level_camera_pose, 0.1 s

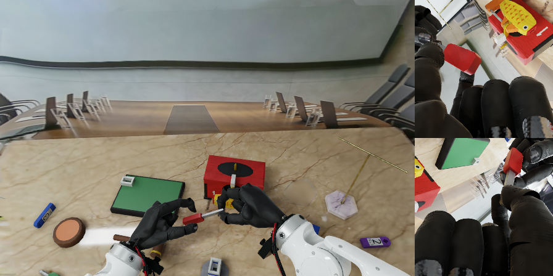R 15 574 338, -99 14 -4, 4 0 -100, 2, tips 17 -139 180, 15 -151 180, -3 -130 114, 11 -124 105, 25 -126 96. L -41 604 334, 100 1 5, -5 1 100, 32, tips -20 135 203, -16 167 190, -25 138 99, -4 131 97, 12 130 94. Camera 810, -1 71 70, 100 2 0
R504644335401514496504500400002t500500500i500500500m500500500r500500500l500500500 L490651334600501505495501600032t500500500i500500500m500500500r500500500l500500500

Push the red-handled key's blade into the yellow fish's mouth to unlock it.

R504644335401514495505500400000t499499500 L492650334600501505495500600032t499499500i500501500
